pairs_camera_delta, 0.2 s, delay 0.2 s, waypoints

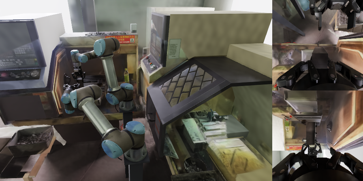R -618 -70 1649, -14 -46 88, -99 6 -12, 88. L -589 -98 1762, 1 89 46, -99 7 -12, 52. Camera 1223, 0 -88 -47

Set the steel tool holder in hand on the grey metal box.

R: position x=-1 y=-1 z=+0 rotation rx=-0.1 ry=-0.1 rz=-0.1 | L: position x=+10 y=+11 z=+23 rotation rx=+0.3 ry=-0.1 rz=+0.2 grip=-40
